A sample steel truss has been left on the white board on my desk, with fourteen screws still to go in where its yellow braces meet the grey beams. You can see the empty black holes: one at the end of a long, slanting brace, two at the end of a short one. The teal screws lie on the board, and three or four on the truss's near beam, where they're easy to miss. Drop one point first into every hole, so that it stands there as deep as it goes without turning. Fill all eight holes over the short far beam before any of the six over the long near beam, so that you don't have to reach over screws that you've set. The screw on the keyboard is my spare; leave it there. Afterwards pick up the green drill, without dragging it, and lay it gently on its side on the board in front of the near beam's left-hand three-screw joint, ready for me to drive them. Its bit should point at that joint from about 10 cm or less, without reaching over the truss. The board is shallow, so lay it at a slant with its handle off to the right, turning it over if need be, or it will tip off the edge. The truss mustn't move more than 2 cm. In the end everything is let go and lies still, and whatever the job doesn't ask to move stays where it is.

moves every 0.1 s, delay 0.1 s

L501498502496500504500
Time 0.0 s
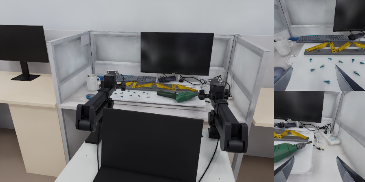C522 R616621531522512597597489480088 L464621568514513598599498486088

L502496504492500509500
L502496507490500513500
L502500509488501516500
L503506512486501517460
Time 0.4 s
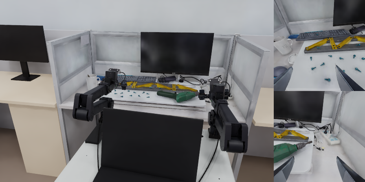C522 R616621531522512597597489480088 L466621570512529595598510484088

L504508514486502517460
L504509514486503516460
L504509513486504516466
L504509512486504516478
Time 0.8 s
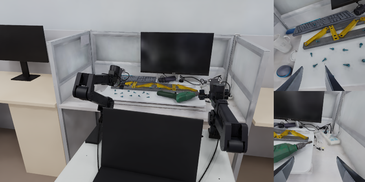C522 R616621531522512597597489480088 L468625575508549587594526476031

L504510511486505516491
L503510510485505516500
L503510509485506515500
L502509507485507515500
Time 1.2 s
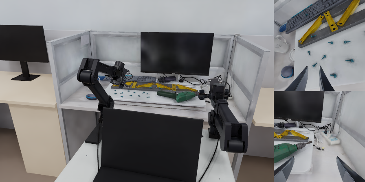C522 R616621531522512597597489480088 L470629580503566575585538464023

L502509506484507514500
L502509506484508514500
L502510505483508514500
L501509504483509513500
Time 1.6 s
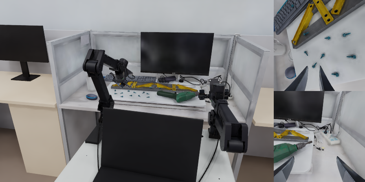C522 R616621531522512597597489480088 L472633583497580560574542448023

L501508503483509513500
L501508502482510512500
L500508501482510512500
L500508500482510511500
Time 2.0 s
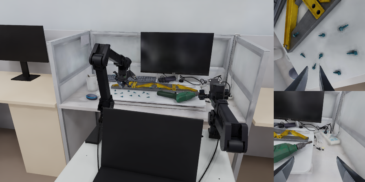C522 R616621531522512597597489480088 L473636585490590543561539431023

L500508500481510510500
L500507499481511509500
L500506498481511508500
L500506497480511508500
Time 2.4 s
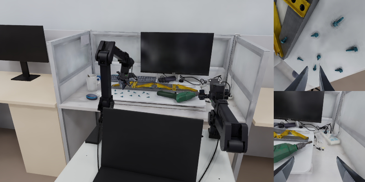C522 R616621531522512597597489480088 L475639587484596524547529416023

L500506497479511508500
L499505496479511507500
L498504494479511506500
L498504494481510505500
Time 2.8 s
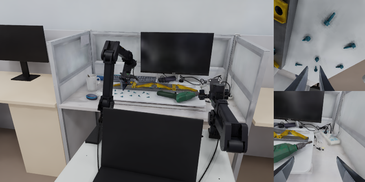C522 R616621531522512597597489480088 L476642588477597504533511406023

L498504495484508504500
L498501494490505502500
L498499494495502501500
L498498495497500500500
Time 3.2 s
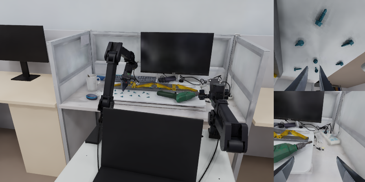C522 R616621531522512597597489480088 L476643588474596494526501403023

L498498496
L498498496
L498499496
L499499497
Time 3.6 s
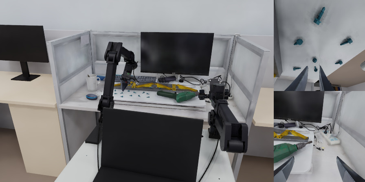C522 R616621531522512597597489480088 L475643587474596492526499403023

hold
hold
hold
hold
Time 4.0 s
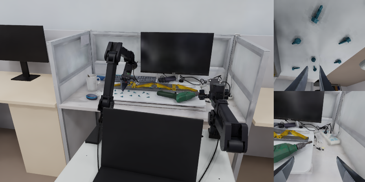C522 R616621531522512597597489480088 L475643587474596492526499404023

L499505501500501500500
L499509501501502500500
L499511501501503501500
L499509502
L499507503
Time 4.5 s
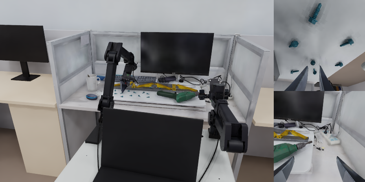C522 R616621531522512597597489480088 L475645587474596492524499403023

L499508502
L499509501
L499508501
L500505501
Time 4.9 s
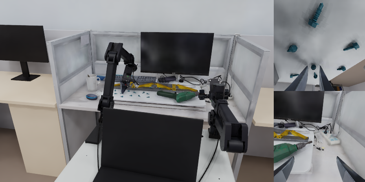C522 R616621531522512597597489480088 L475648587474596493524499403023

L500503501
hold
hold
L499501500500500500477
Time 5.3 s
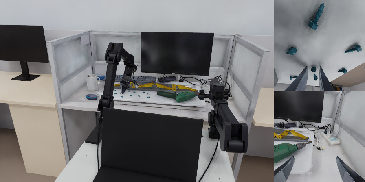C522 R616621531522512597597489480088 L475649587474596493524499403023

L499501500500500500477
L500501500500500500489
L500501500500500500492
L500501500500500500492
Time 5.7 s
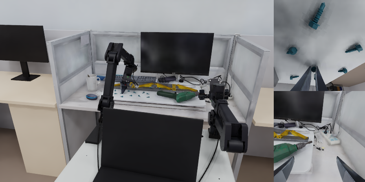C522 R616621531522512597597489480088 L475649587474596493524499403009

L500501500500500500492
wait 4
L503495500503498497492
L506489501506497493492
L519482505509496489492
L530477510511494487492
L538479511510494488492
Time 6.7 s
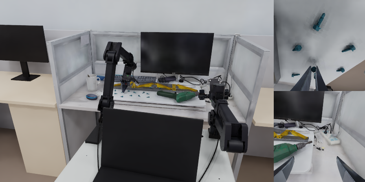C522 R616621531522512597597489480088 L478645588481598499527504404009

L540482511508495489492
L539483511507495489492
L526488508505496492492
L527491508505496493492
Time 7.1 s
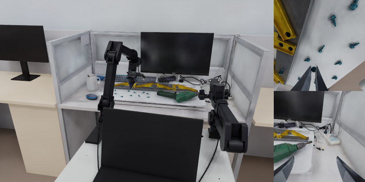C522 R616621531522512597597489480088 L493639592495600508533509406009

L532491509505496492492
L541489512507495490492
L530491508505496492492
L529492508505496492492
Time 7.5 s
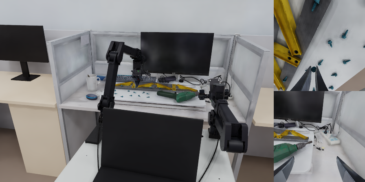C522 R616621531522512597597489480088 L503638594502599513537512408009

L533491510505496491492
L540490513506496490492
L530492509504497492492
L529493509505496492492
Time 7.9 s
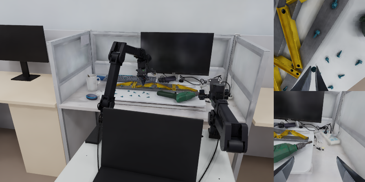C522 R616621531522512597597489480088 L515636597511598519541513410009

L534492510505496491492
L541490513506495489492
L530492509505497491492
L529492509505496491492
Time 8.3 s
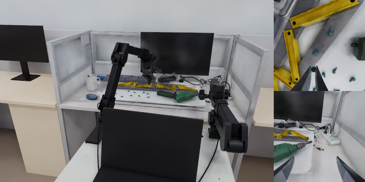C522 R616621531522512597597489480088 L527635600519595525546514412009

L534492511505496490492
L540492512506496488492
L542492512507496486492
L542491513507495485492
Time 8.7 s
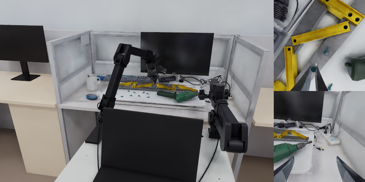C522 R616621531522512597597489480088 L538635603528591531551513415009

L534491512506496487492
L534491511506495486492
L537491513507495484492
L539492512508495482492
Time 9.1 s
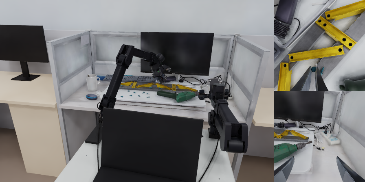C522 R616621531522512597597489480088 L550634606539583539558510419009

L537493511508495482492
L533492511508495481492
L532491511508495480492
L529491510507496483492
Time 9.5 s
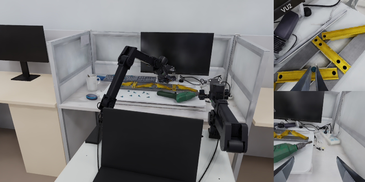C522 R616621531522512597597489480088 L561636609552571547564504423009

L527491510506497485492
L524492508504498490492
L521493508503499494492
L519493507502499497492
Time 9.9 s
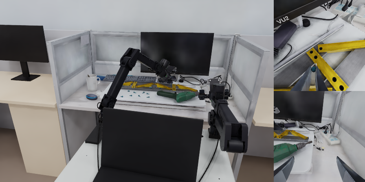C522 R616621531522512597597489480088 L569637611558564551566500424009

L516492506502500497492
L510493504
L508494503
L509493504
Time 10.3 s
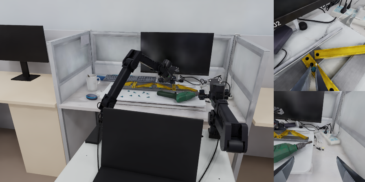C522 R616621531522512597597489480088 L573638612559563551565500424009

L510493503
L510494503
L510495503
L508494503
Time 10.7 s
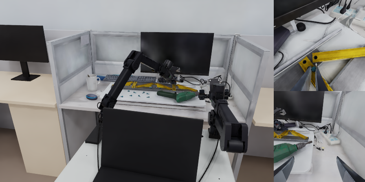C522 R616621531522512597597489480088 L576638613559563551565500424009

L505493502
L504493501
L504493501
L504493501
L504493501
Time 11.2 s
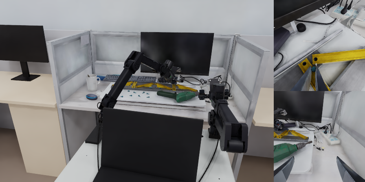C522 R616621531522512597597489480088 L576638613559563551566500425009

L503493501
L502495501
L501497501
L500497501
